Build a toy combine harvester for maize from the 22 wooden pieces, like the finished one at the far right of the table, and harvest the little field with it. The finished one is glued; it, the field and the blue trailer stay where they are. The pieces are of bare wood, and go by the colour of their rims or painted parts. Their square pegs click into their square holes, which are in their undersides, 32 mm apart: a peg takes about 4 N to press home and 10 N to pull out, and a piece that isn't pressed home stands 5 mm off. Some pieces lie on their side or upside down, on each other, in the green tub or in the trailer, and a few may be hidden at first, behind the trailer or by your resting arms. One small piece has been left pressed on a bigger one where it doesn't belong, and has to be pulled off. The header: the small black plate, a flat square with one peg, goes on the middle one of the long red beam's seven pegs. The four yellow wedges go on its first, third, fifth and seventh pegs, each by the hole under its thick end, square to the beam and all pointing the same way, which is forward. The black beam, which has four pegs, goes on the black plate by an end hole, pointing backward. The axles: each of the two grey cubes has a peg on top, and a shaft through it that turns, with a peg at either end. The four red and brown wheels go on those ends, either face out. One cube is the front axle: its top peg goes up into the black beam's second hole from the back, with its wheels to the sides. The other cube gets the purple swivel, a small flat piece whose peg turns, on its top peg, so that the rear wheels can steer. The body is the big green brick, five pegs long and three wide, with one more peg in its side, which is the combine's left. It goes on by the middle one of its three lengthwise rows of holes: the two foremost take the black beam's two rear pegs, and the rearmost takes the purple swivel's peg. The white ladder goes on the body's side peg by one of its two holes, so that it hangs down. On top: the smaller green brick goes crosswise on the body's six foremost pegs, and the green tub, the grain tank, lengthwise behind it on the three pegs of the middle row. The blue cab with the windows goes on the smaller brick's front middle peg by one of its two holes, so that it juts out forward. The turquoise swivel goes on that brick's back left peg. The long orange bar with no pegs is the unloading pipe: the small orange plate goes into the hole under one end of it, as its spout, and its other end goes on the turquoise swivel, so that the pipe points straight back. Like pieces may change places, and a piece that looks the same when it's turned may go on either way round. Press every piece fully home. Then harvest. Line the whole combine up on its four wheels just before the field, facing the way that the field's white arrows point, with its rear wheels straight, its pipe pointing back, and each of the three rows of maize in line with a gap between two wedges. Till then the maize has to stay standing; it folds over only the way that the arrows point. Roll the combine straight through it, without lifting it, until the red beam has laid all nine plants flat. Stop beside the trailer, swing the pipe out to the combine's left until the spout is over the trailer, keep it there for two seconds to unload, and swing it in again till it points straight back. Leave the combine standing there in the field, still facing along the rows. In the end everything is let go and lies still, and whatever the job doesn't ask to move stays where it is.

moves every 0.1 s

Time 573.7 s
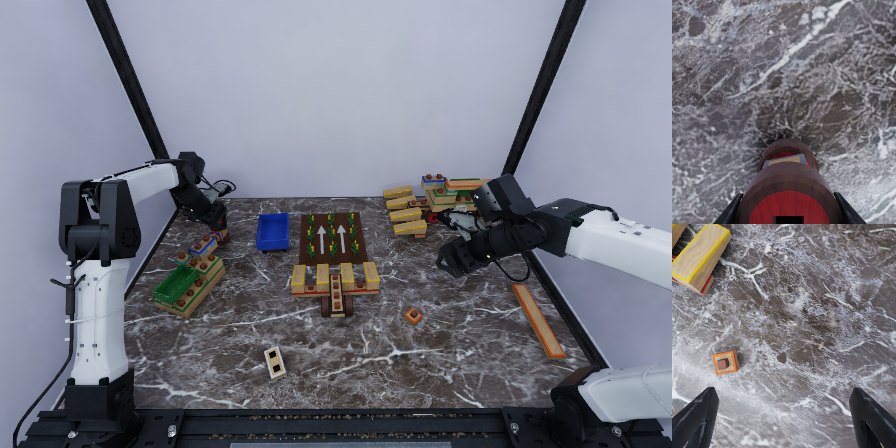C540 R556624368473581551587498549075 L407649428513594532593500463051

R420493528532481512500 L503466498500500500490
R418488517533482515500 L513444490499497498490
R417486507532482516500 L521426485499494496490
R420482493532482519500 L527419474498491495490
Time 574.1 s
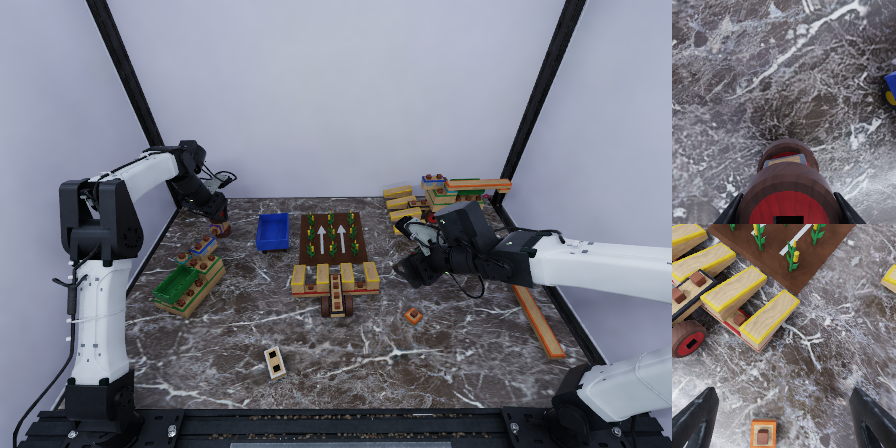C540 R532627369452564560574493566075 L411639427514594530593498464051

R423477484531482521500 L529413464497489494490
R430472472530483524500 L528411455497486494490
R436467463529483526500 L527411450497485494490
R446462452527484529500 L536427446495480492490
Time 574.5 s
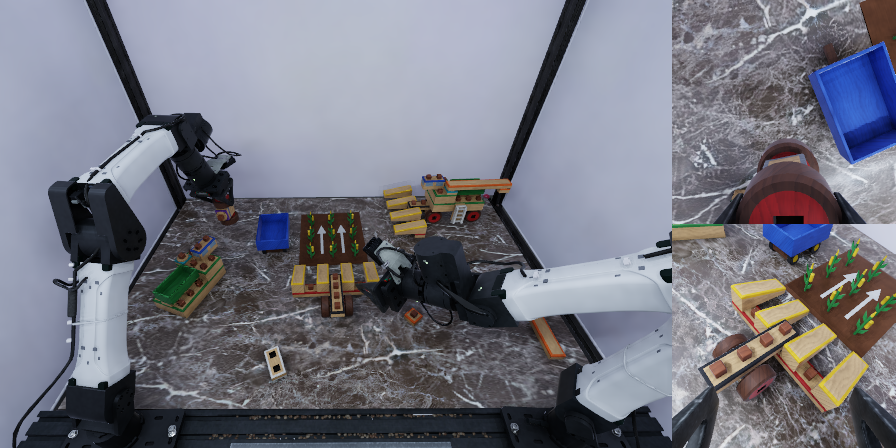C540 R510627358430540559560489580075 L422618418517594529596491473051

R454458445526484531500 L545443444493476491490
R467456445522486531500 L554463444490472490490
R477455448519488530500 L558475447489469490490
R482459472514493524500 L555484447488466490490
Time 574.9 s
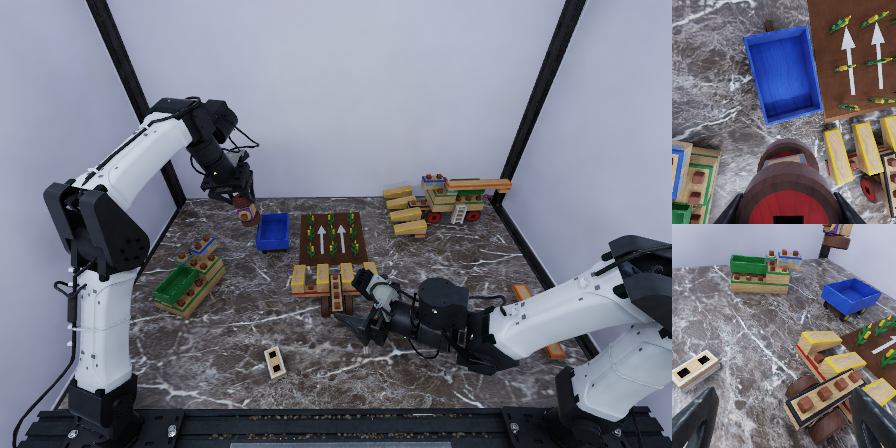C540 R498622340413514548546487588075 L443610402522595523598480492051

R482465493510498518500 L551487447488464491490
R488474505507501512500 L546486446489463492490
R492477505505502509500 L544482446491462492490
R496477504504502508500 L540482443491461493490
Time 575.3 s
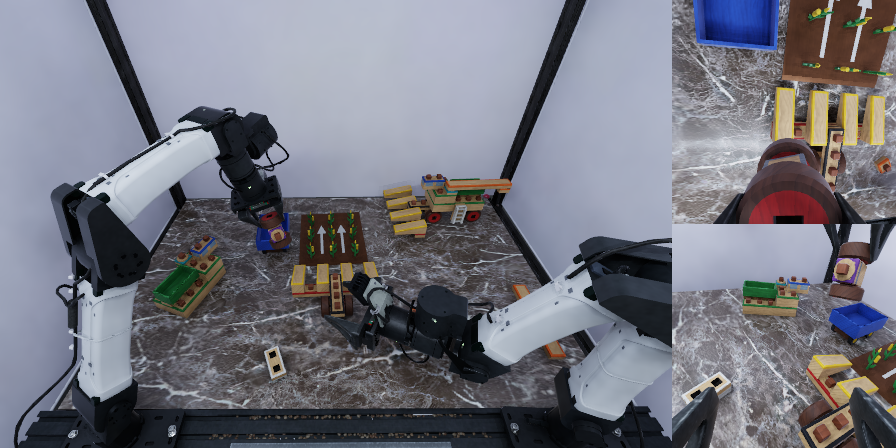C540 R495619339411505546545486588075 L462611383523596513594474522051

R498479503504502507500 L537483443491460493490
R498482503503502506500 L533487442491459494490
R498483503503502505500 L529491440491459494490
R499486503503502504500 L519497445493462495490
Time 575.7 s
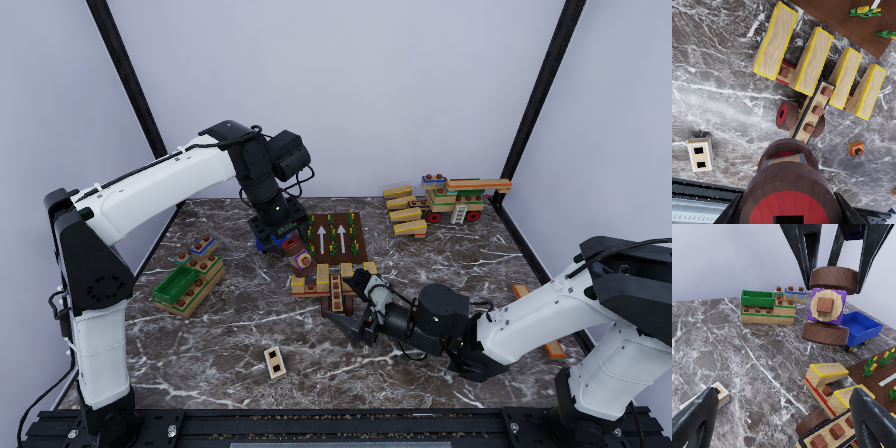C540 R494617339412502547546486588075 L474611364523597507584477549051

R499491501502501503500 L512501451495465496490
R500495500 L504500467498470496490
L501498479500475496490
L499494494502482496490
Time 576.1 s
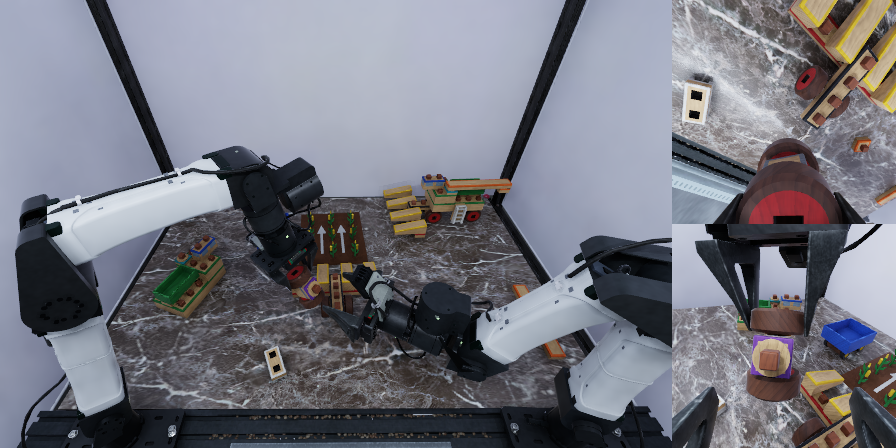C540 R494614340412498548548486587075 L478616347522597503568482571051

L498491503504487497490
L497488507505492498490
L496488507505494498490
L495488505505496499490
